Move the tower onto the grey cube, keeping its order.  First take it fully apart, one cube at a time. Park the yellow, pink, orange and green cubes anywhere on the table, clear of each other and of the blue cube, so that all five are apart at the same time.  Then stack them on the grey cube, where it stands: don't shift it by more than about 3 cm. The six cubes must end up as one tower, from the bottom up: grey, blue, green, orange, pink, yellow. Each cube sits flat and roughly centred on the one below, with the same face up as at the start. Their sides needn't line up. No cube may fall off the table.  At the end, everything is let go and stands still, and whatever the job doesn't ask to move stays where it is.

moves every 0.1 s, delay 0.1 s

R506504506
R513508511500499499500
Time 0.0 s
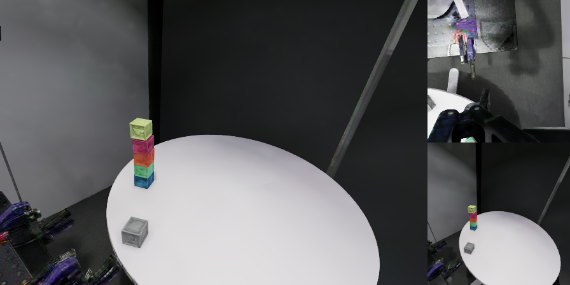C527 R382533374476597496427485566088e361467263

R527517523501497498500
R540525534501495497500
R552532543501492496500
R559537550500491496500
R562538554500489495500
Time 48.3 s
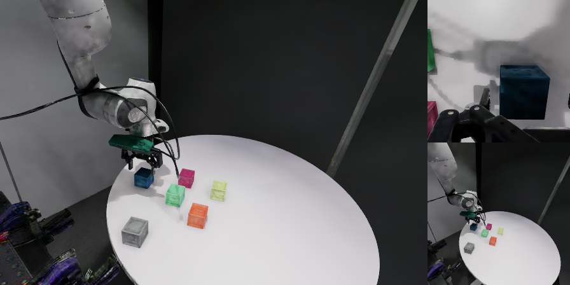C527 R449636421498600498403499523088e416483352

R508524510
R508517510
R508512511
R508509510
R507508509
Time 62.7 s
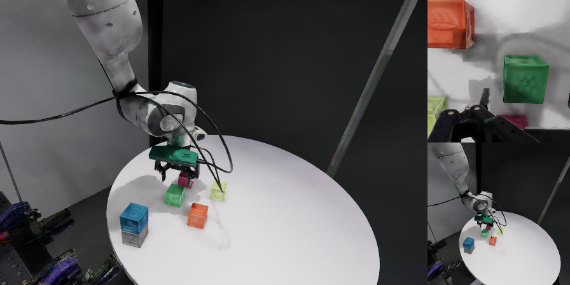C527 R483630403500600500401500516088e428482342

R501534502
R503537504
R506536507
R508531509
R510525510502500498500
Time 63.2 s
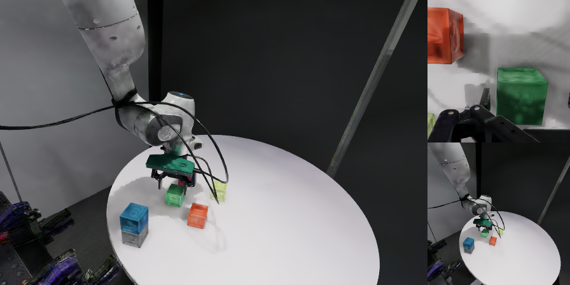C527 R481637401498600498401498516088e430486344

R510518510502500497500
R510513510502500497500
R510510510502500497500
R509509510502501497500
R508509509502501498500
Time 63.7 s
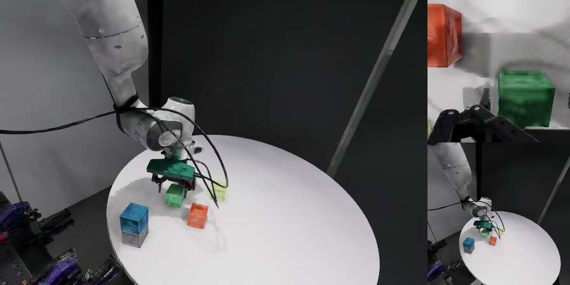C527 R481641401498600498401498516088e431488345

R508509509502501498500
R507509507
R505507505
R503505503
R501501502
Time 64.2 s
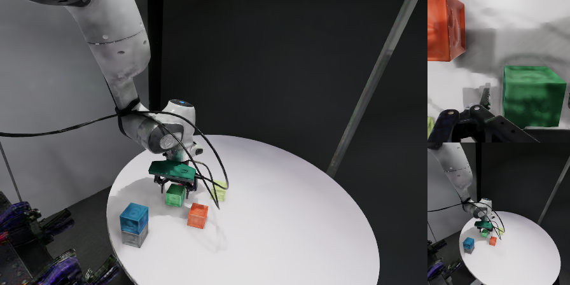C527 R483643403500600499401500517088e432490346

hold
R499497500
R499497499
R499498498
R499498498
R499498498
R498498498
R498498498
R498498498
R498498498
R498498498
R498498498
R498498498
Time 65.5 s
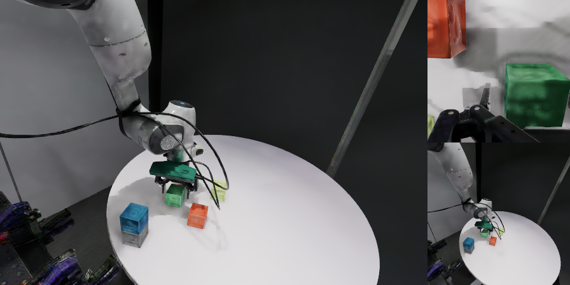C527 R484643403500600500401500517088e432491347

R499499499
hold
hold
hold
hold
R500500500500500500460
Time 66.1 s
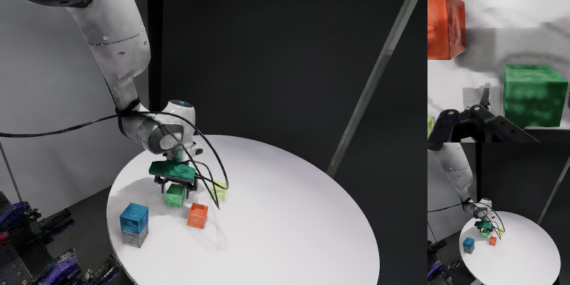C527 R483643403500600500401500517088e432491347

R500500500500499500460
R500500500500500500460
R500500500500500500460
R500500500500500500460
R500500500500499500460
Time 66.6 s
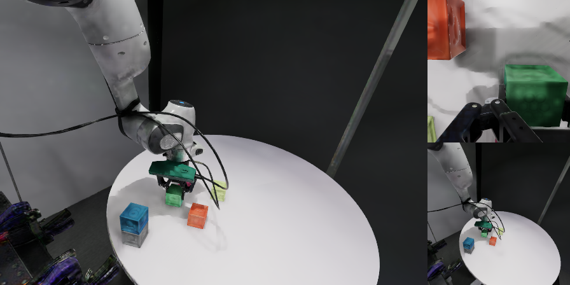C527 R483643403500600500401500517052e432490347

R500491500500499500460
R500481499500499500460
R497460495500499500460
R494442489500499500460
R486428475
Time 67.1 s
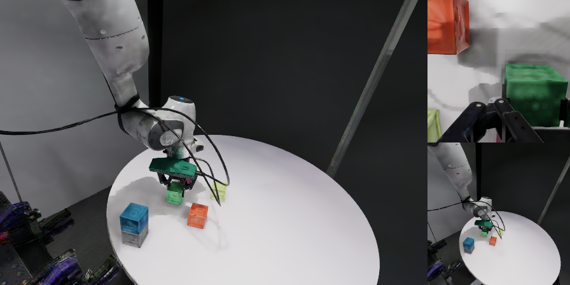C527 R484638403501600500401501517050e430487344

R479421463
R470427446
R463435435
R457451427
R454463423
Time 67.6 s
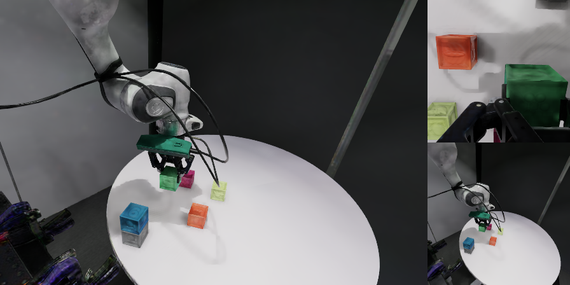C527 R478614390502600499402502518050e417469331

R456477430
R461486438
R470495452
R478500463503499500490
R487506475503499499490
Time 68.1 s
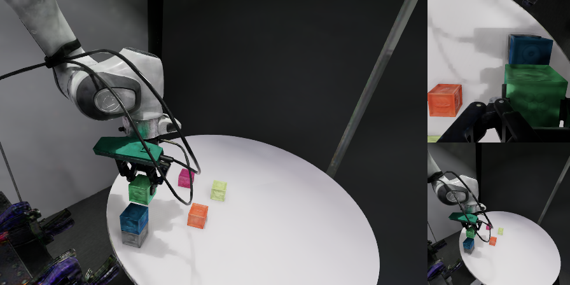C527 R464608366499600497402500518050e403459316

R493510484503499499490
R499512493503498499490
R503513498503498499490
R506512502502498499490
R507513503
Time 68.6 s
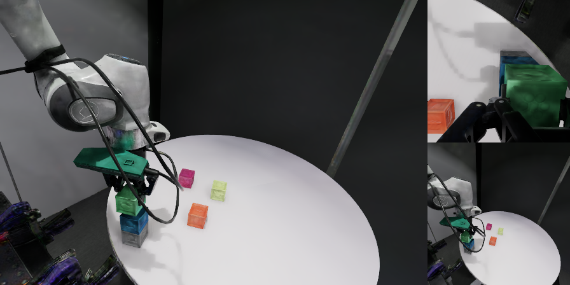C527 R459611360499600498402500518050e401458314

R508512503
R508511504
R508509504
R509506504
R509505504
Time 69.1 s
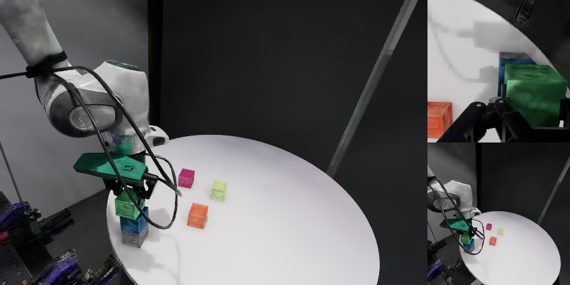C527 R459614360499600498402499518050e403459315

R509504504
R509503504
R508503503
R506503503
R504502502
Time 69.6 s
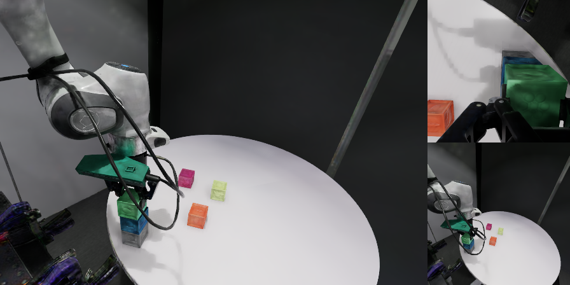C527 R460615360500600499401500516050e405459316

R502501502
hold
hold
hold
hold
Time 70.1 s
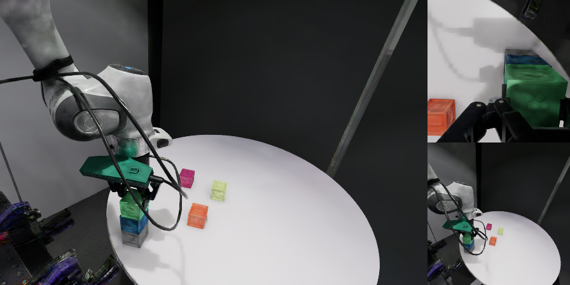C527 R461615361500600500401500516050e406460317

R498499500
R498499500
R498499500
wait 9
R499499500500500500538
R499499500500501500538
R500499500500501500538
R500499500500500500531
R500488500500500500522
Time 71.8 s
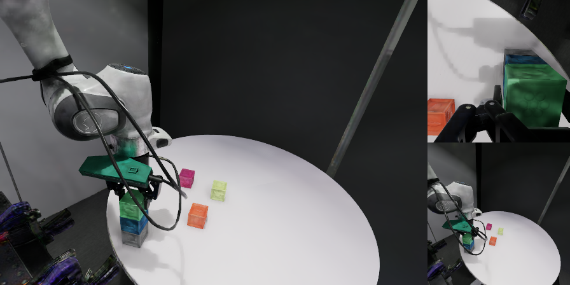C527 R461615361500600500401500516070e405460316

R499478500500500500513
R506462503
R511449505
R530457514
R548470522
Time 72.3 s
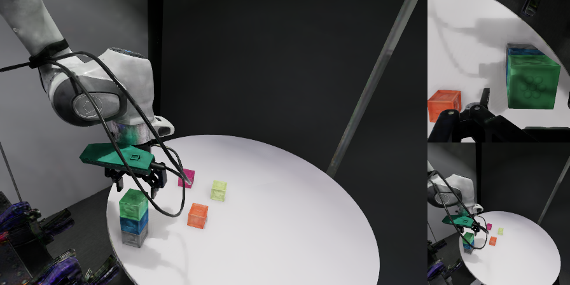C527 R463606363501600501401501517088e401458313

R564499529
R576525532498500503500
R581551532497500504500
R583568533497500504500
R577578531497500504500
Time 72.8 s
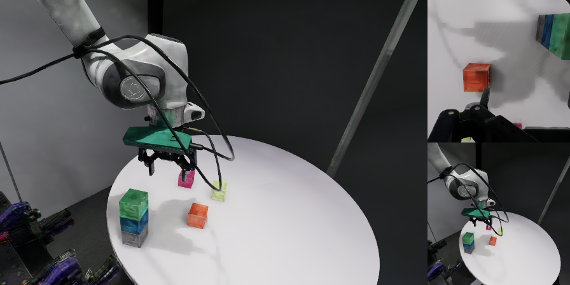C527 R485604374503600502401502517088e411463319

R571581529497500503500
R556573522
R543562516
R530543509
R521526504
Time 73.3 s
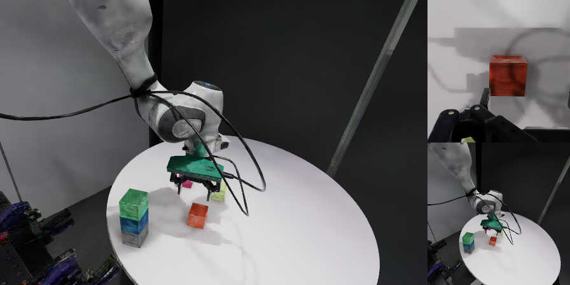C527 R500624381499600500402499518088e430478332

R516513500
R514507498
R512506497
R511507496
R509508496
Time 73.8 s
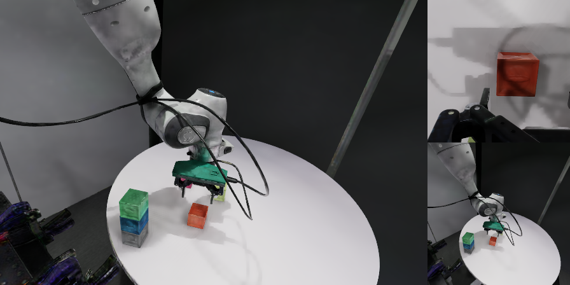C527 R503627383500600500402500517088e433481334

R506508497
R503506499
R502503501
hold
R500499501
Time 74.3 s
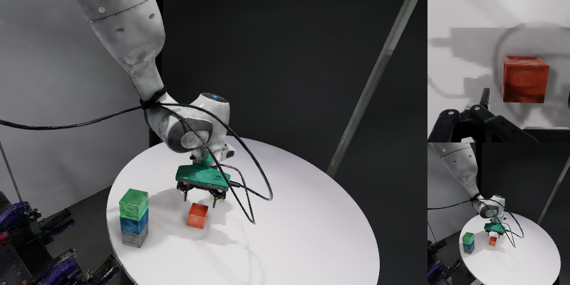C527 R505630381500600499401500517088e435483334

R499498501
R498498500
R498499500
R498499500
R498499500
R498499500
R498499500
R498499500
R498499500
R498499499
R499499499
R499499499
R499499499
R499506498
R498514498500502500500
R499524498500503500500
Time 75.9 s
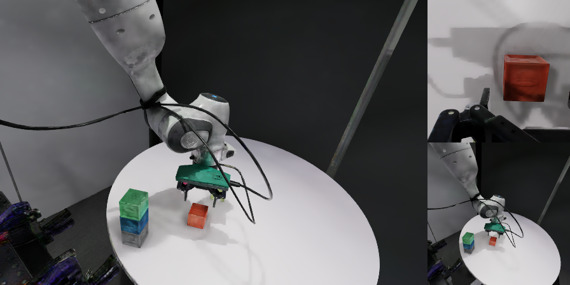C527 R505630382500600500401500517088e435484335

R500533499500504500500
R502535500500504500500
R503534501500504500500
R505527503500503500500
R506522504
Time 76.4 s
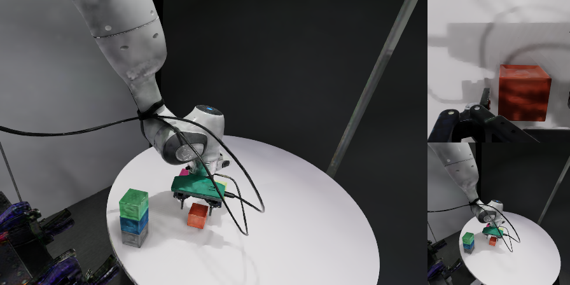C527 R503638380500600500402500518088e438487336

R508515505
R508510505
R507507505
R507506504
R506506504
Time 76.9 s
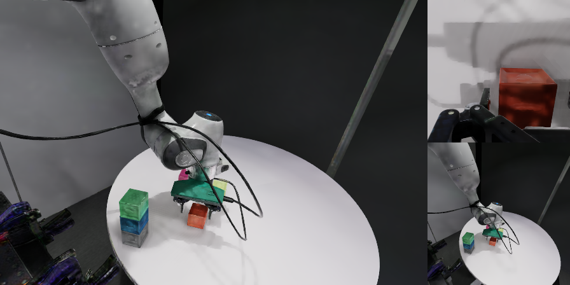C527 R503641380500600500402500518088e439490337

R506507504
R505506503
R504505502
R502503501
hold
